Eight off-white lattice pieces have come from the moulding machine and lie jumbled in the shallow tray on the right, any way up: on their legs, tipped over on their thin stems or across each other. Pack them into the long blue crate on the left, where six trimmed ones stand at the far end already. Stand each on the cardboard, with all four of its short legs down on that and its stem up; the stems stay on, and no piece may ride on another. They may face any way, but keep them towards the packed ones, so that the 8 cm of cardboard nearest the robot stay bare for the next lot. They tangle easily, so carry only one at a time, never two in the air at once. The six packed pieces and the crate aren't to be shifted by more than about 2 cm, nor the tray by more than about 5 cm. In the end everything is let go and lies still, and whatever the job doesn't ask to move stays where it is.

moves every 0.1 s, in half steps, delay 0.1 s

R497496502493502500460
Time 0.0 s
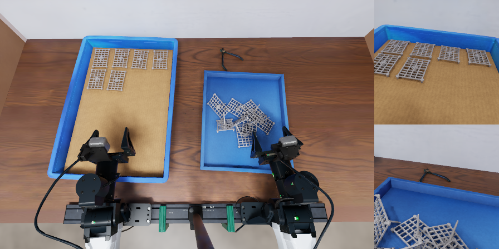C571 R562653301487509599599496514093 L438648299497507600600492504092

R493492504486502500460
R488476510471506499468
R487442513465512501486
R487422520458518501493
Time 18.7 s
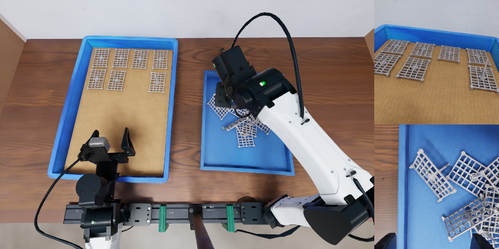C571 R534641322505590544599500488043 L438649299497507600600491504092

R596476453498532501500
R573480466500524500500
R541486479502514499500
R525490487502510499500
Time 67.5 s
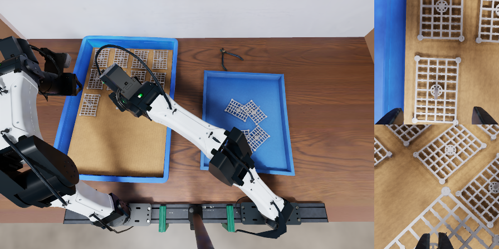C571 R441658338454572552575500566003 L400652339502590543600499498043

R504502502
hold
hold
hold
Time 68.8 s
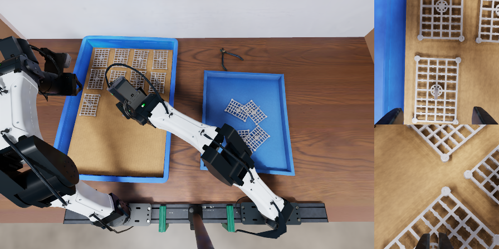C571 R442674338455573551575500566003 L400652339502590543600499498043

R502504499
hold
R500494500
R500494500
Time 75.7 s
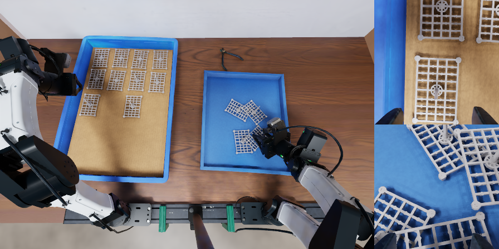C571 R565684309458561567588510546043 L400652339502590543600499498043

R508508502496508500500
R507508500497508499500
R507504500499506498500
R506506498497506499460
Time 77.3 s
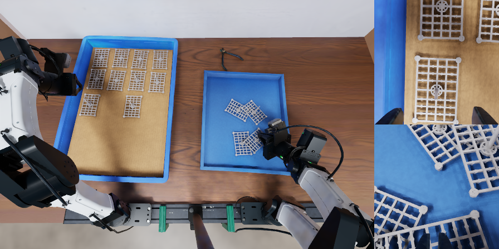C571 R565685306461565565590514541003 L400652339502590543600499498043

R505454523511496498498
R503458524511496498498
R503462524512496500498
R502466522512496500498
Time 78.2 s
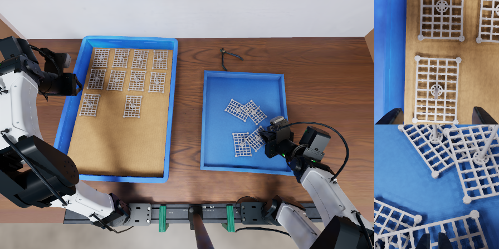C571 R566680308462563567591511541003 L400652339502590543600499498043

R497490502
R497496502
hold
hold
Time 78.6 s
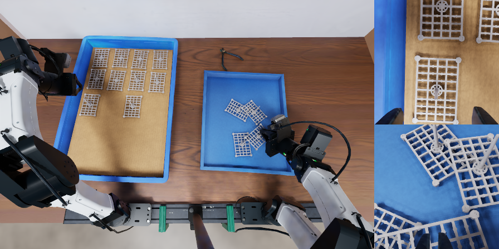C571 R566679309460562568590511542003 L400652339502590543600499498043

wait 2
R500494500 L491496486
R500488500 L483492473
R500468500 L463480438
R498450501 L449472409
R478434502503496498498 L444466393
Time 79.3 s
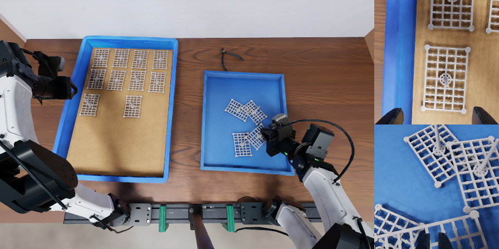C571 R566676308460562567590512542003 L395651333500591542600499500043

R457430503503492498498 L445464395504508500500
R417446503502488499498 L465474423503512498500
R393462504501488497498 L481484448503512498500
R373482502496490498498 L499494479503514498500
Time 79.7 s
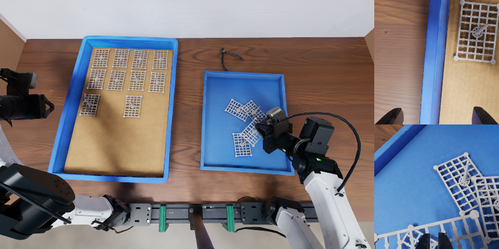C571 R550664308451560563583509556003 L384645315499591542600500503043

R369486507496494498498 L506498494502510496500
R370488511496498498498 L511500498502508496500
R371494513493500497498 L509500499502506496500
R370496516495500496498 L509500499501506494500
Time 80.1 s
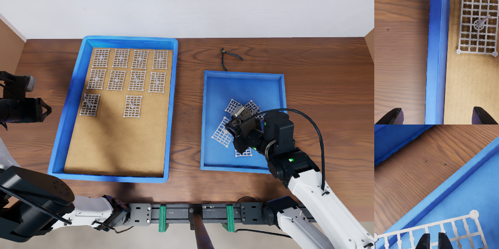C571 R523660307442560555572507569003 L384644314499590543600501500043

R370494519498500497498 L507500500501504494500
R368492520500498496498 L506500501
R365492519501496494498
R361490520502494496498
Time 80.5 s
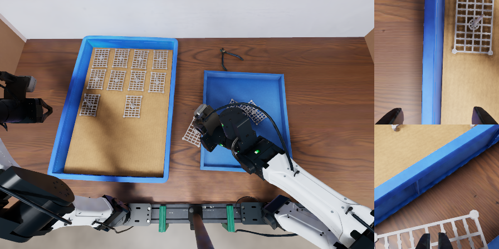C571 R500659307437561548564507576003 L385644314501590543600499498043

R358490519502492496498
R357490517502490496498
R354492517504488495498
R355496511503488493498
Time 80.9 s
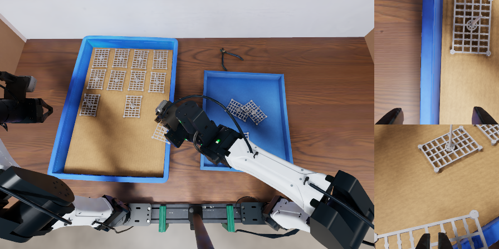C571 R470654308431560540553505584003 L385644314502590544600499498043

R353500510503486493498
R353500510503484493498
R351500512504484495498
R354506509504482495498
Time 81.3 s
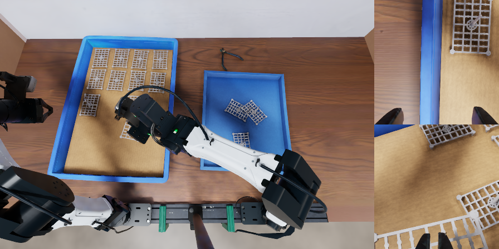C571 R443651309428561532543504590003 L385644314502590544600499498043

R358510507506482494498
R383526506504484495498
R403540504504486495498
R443550503501492494498
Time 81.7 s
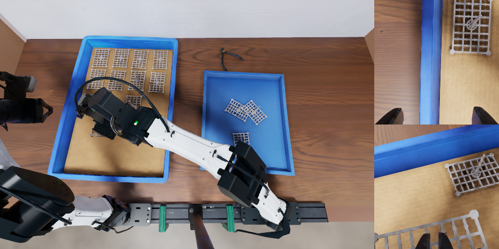C571 R421651310425561526534501594003 L385644314502590544600499498043

R469552503
R489542502
R492530503
R495524503
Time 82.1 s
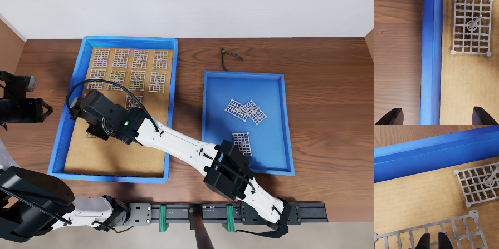C571 R418655310425562525532501595003 L385644314502590544600499498043

R495524503
R495528503
R495526503
R497524502
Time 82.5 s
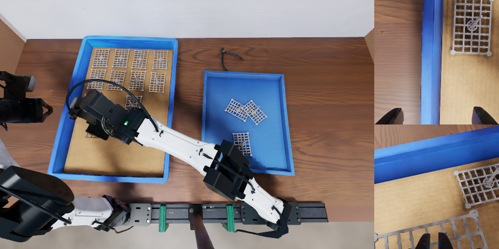C571 R418656310426562525532501595003 L385644314502590544600499498043

R498516501
R499504503
hold
R502502503
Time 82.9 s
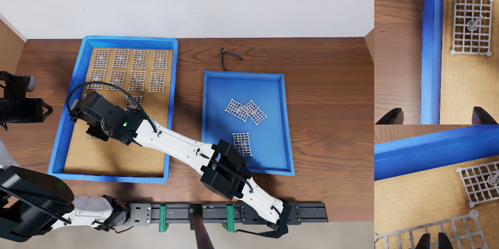C571 R417657310426562525532501595003 L385644314502590544600499498043

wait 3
R500510500
R501520497
R500542496500498500498
R504572491
R510590486497498492498
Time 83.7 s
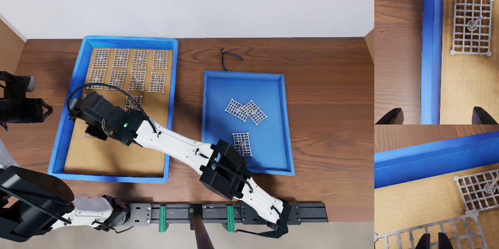C571 R416659311423559526532500595003 L385644314502590544600499498043

R510592486495498492498
R511584488495498492498
R511574491495498492498
R511558491496498493498
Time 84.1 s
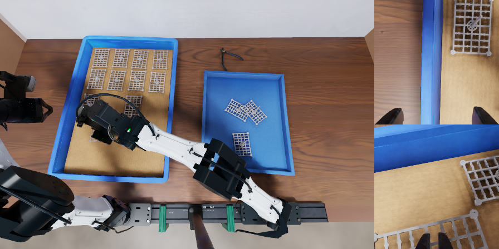C571 R416669310424560525532500595003 L385644314502590544600499498043

R511544491496498493498
R511534491496498493498
R509530492497498495498
R509530492497500495498
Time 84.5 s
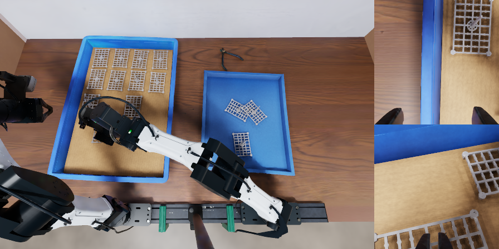C571 R416670310424560525531500595003 L385644314502590544600499498043

R511530491496500493498
R511530491496498493498
R508522495497500495498
R507514496
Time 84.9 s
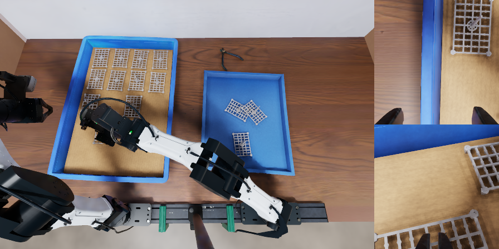C571 R417673309425561525531500595003 L385644314502590544600499498043

R503508498
R502502499499500498524
R499500498498500501524
R500498500498500501516
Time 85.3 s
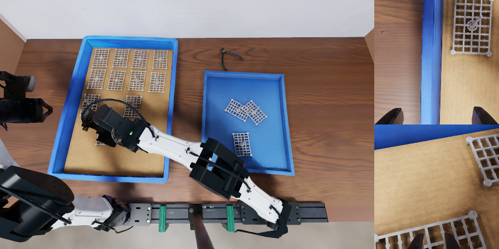C571 R417674309426562525531500595018 L385644314502590544600499498043

hold
hold
hold
R502490499500500500518
R504482500500500500518
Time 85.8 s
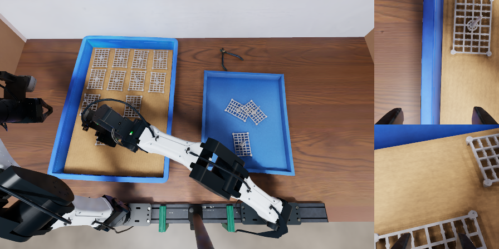C571 R417674309426562525531500595034 L385644314502590544600499498043

R508456497500500500509
R509428499
R507380500504500507500
R502326506507500515500
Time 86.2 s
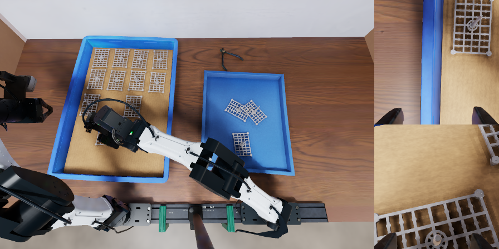C571 R421679307432570521532502595043 L385644314502590544600499498043

R517296515511498521500
R537288521512498523500
R584336525509496518500
R624388540507496512500
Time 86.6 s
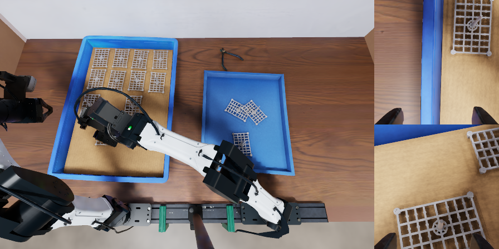C571 R424661306430569521530502595043 L385644314502590544600499498043

R658442544506496506500
R663470541504494502500
R664478531504490502500
R659472527505486504500
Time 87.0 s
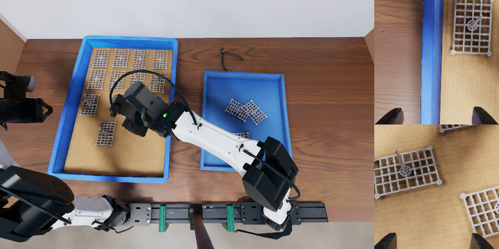C571 R454659313433571520532503595043 L385644314502590544600499498043

R658468525506486506500
R657468524508486505500
R659476520507484503500
R657480519507482503500
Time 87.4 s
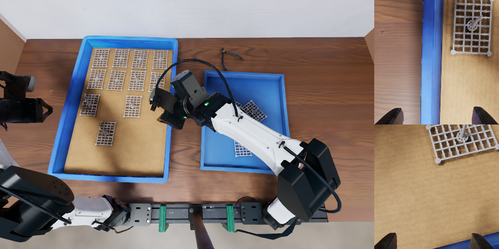C571 R481661318435574517530505595043 L385644314502590544600499498043

R655482520509482504500
R655482520510482505500
R652482520512480504500
R653482521514480503500
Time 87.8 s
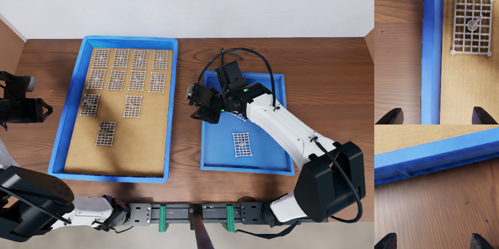C571 R510664322437577512529509595043 L385644314502590544600499498043

R651484525517480504500
R649484533519480504500
R648486543521480503500
R650492547523478502500
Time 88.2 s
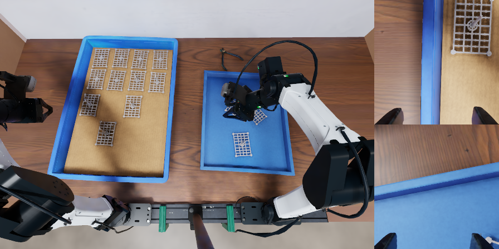C571 R533666323438578507527512596043 L385644314502590544600499498043

R654494549523480499500
R657496550523480499500
R649502545522482498500
R641510543522482493500
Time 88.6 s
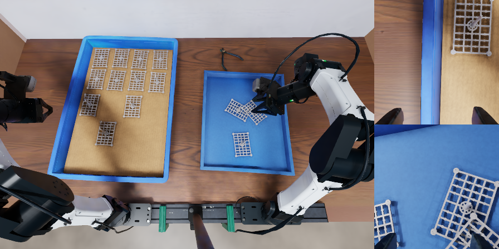C571 R562668329437578505522512597043 L385644314502590544600499498043

R601518533519484493500
R568524528516486492500
R530518517513490494500
R511512514511494498500
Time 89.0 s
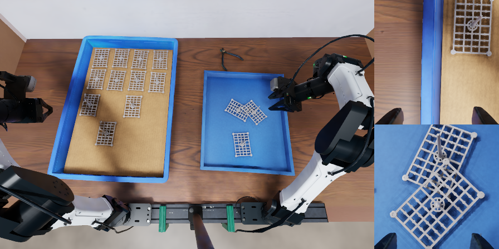C571 R573673333439579504516508598043 L385644314502590544600499498043

R509500511509498499500
R506498506
R505498504
R505498504
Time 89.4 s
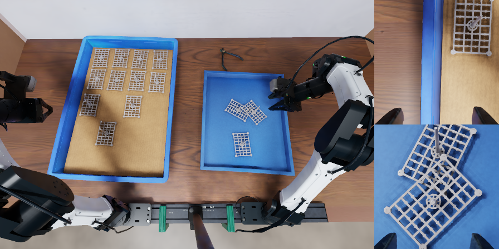C571 R574674333440580504514505599043 L385644314502590543600499498043

R507498503
R507498503
R505498504
R504498502
R504498502
R504498502
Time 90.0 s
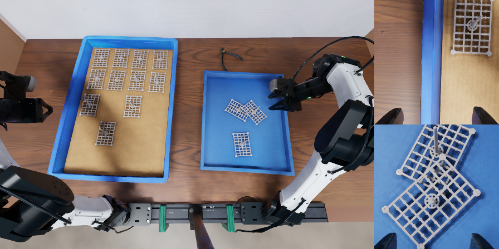C571 R574674334440580505514504599043 L385644314502590543600499498043

R503498501
hold
hold
hold
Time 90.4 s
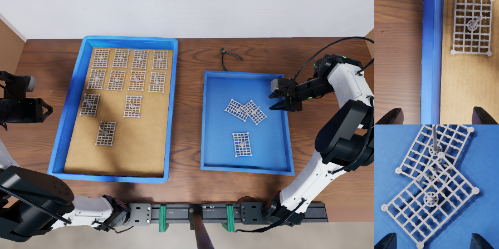C571 R574674334440580506514504599043 L385644314502590543600499498043

hold
R479516490495498503500
R459532476489494505500
R451544474486494504500
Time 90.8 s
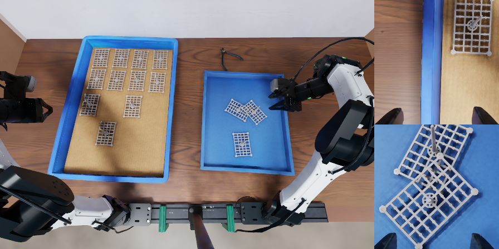C571 R574676333439579505515504599043 L385644314502590543600499498043

R448544485489496502500
R452542495491498501500
R457540496491500501500
R471532502496502500500
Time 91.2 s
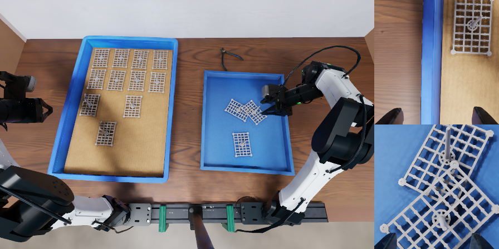C571 R568683332438579502512506599043 L385644314502590543600499498043

R480524506497504499500
R485514507497504499500
R486510504497504499500
R486508500
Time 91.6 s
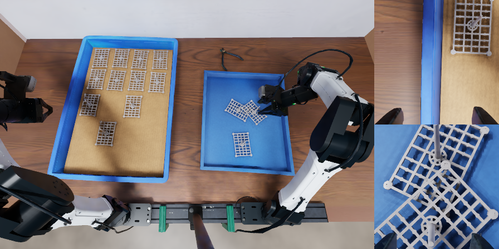C571 R568686334439579505514504599043 L385644314502590543600499498043

R483506496
R483504496
R483504496
R483504496
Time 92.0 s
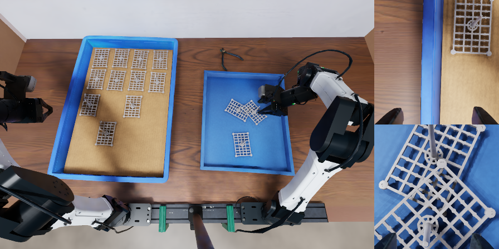C571 R568686334439579506515504599043 L385644314502590543600499498043

R485504495
R487504494496498500460
R492502495497500499460
R496502498498500501480
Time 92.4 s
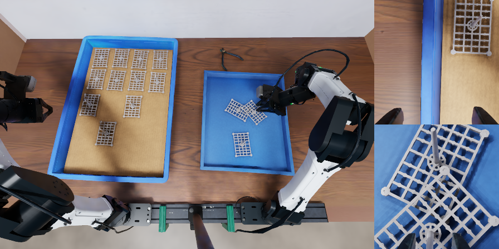C571 R566686334439579505515505599012 L385644314502590543600499498043

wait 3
R499498498
R499494498
R499486498
R500476500
R500468500
R500458504
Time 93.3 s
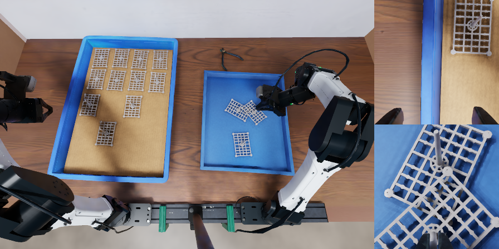C571 R566686333439579503515508599003 L385644314502590543600499498043

R503456512508500497497
R507456519510500496497
R507458519511500495497
R508460521512500497497
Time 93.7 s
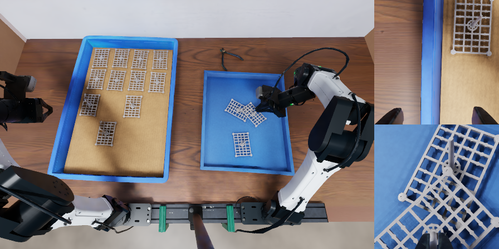C571 R565685332438578500515511598003 L385644314502590543600499498043

R507462519511500495497
R507462519511500495497
R507462519512500497497
R508468516511500495497
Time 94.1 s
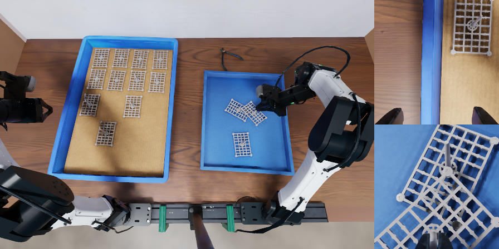C571 R565684332438579501514510598003 L385644314502590543600499498043

R506476510508500497497
R505484504
R503496501
hold
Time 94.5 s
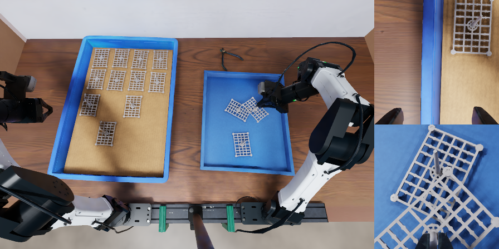C571 R565680334439579504515506599003 L385644314502590543600499498043

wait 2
R502494499
R502488499
R503468501
R504448502
R504420507
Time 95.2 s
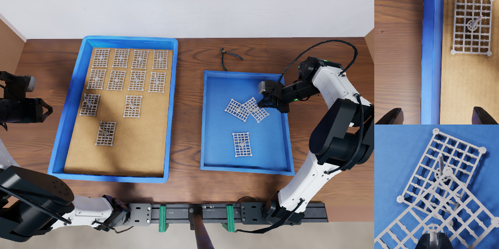C571 R565678333439579503515508599003 L385644314502590543600499498043

R503402508
R484402508505504497497
R463410509505508497497
R418438505501518494497
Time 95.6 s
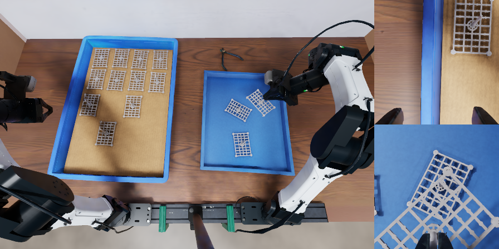C571 R565662334439579505515506599003 L385644314502590543600499498043

R383460503497526495497
R356484494491534496497
R348504485480542498497
R350518484476548499497
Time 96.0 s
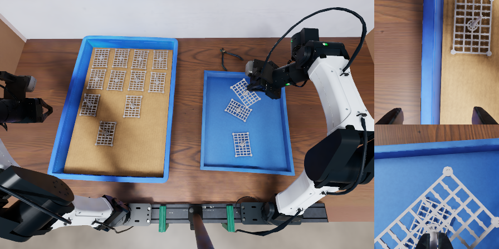C571 R541651336443580518523495597003 L385644314502590543600499498043

R353522484473552498497
R357522487473554496497
R360522492477554493497
R363522497480556491497
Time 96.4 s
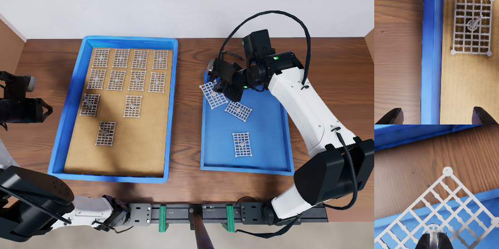C571 R513651334447582522539500592003 L385644314502590543600499498043

R364520506485556491497
R361520520489556490497
R360528525488556489497
R364536525490554488497
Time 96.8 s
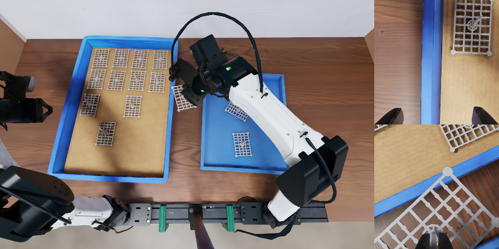C571 R487648333454584528555502583003 L385644314502590543600499498043

R370538523493552488497
R396550523495546489497
R416558525499540491497
R454564524499530491497
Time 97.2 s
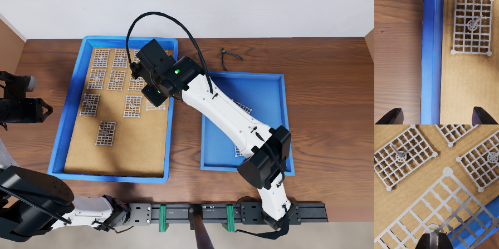C571 R466650333462587533569502573003 L385644314502590543600499498043

R478562521500522493497
R494552516498514494497
R497542514498510494497
R498544508497506492497
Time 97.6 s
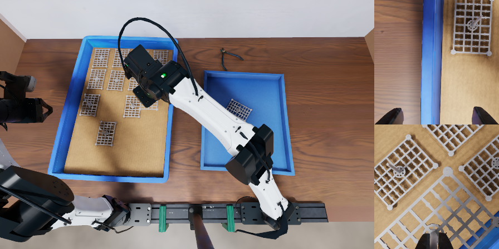C571 R464653334465587536574502567003 L385644314502590543600499498043

R496542509497506492497
R496542509497504492497
R496542509498504494497
R499538506498502494497
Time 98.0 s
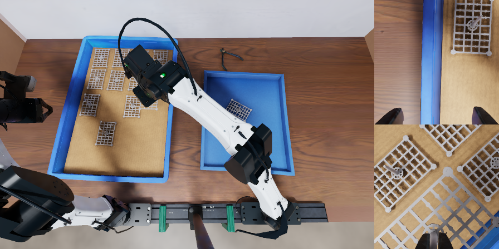C571 R464656335467587536575501566003 L385644314502590543600499498043

R498522501
R501516497
R501516497
R502514499
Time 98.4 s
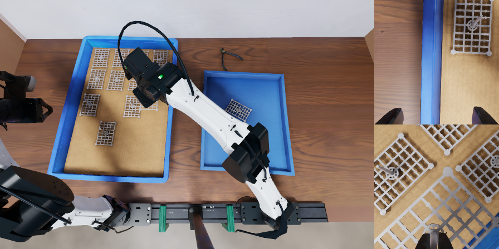C571 R464657336468587536575500566003 L385644314502590543600499498043

R502510499
R502504499
hold
hold
